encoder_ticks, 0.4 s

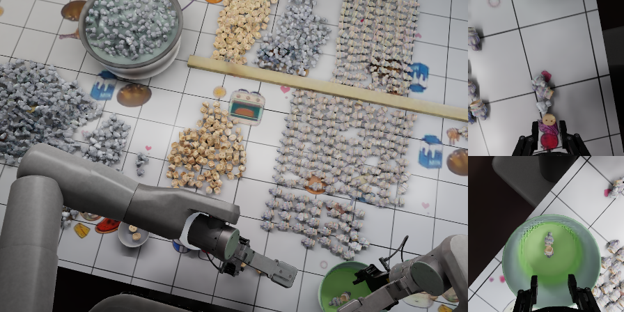R joints 86 92 -108 -123 0 -14 74, 206 -318 141, -18 19 -96, 74 67 -1, 42. L joints -71 20 106 -110 -56 62 -10, 221 -50 43, -5 -25 -97, -98 21 -1, 29. Camera 137 -48 1104, 30 6 -95, 21 -98 0
3029,3092,825,653,2051,1883,2889,42,1240,2273,3251,794,1416,2753,1938,29

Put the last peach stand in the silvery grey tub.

3032,3094,827,652,2054,1881,2891,41,1233,2270,3258,794,1399,2748,1948,28
